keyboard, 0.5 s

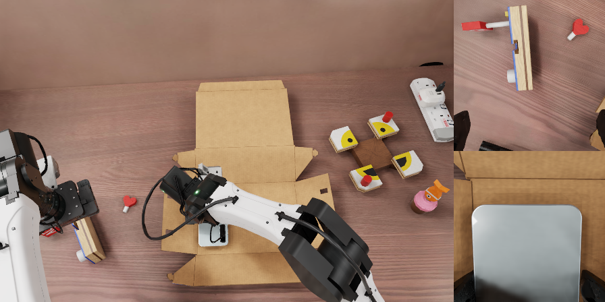R -48 879 325, 4 95 32, 100 -5 1, 71. L -316 679 238, -8 98 17, 90 0 43, 95. Camera 898, -1 87 49, 100 1 0

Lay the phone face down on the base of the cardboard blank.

R> a1 r1 x40
